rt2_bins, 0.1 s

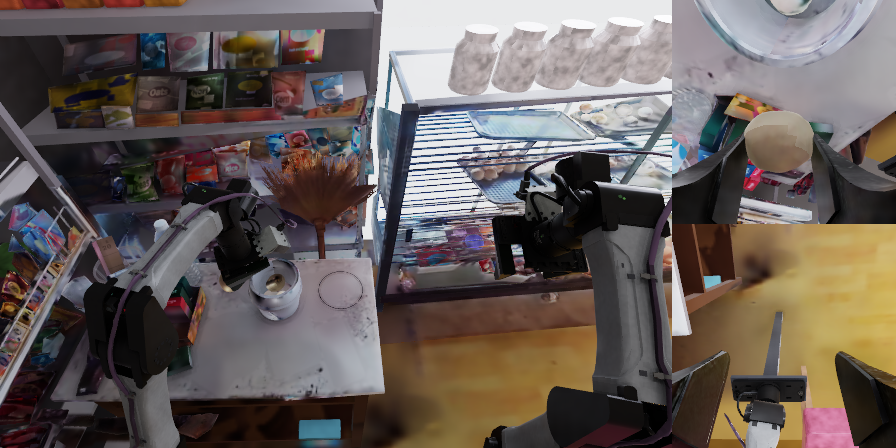R 271 -356 304, 45 1 -89, 0 -100 -1, 87. L 371 230 169, 13 -4 -99, -90 -41 -10, 50. Camera -106 -11 825, 70 0 -71, -2 -100 -1

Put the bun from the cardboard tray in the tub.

0 128 128 128 128 128 128 0 134 120 127 126 126 135 119
